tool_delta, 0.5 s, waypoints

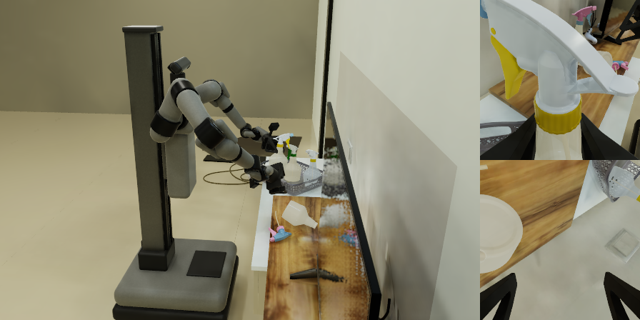R 180 715 1676, 55 60 57, -4 -67 75, 77. L 195 692 2031, 44 21 -87, -89 -6 -46, 35. Base. Camera 892, 0 34 94, 100 0 0

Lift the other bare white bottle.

R494470502515509520505 L484470463524502498465 B500500500
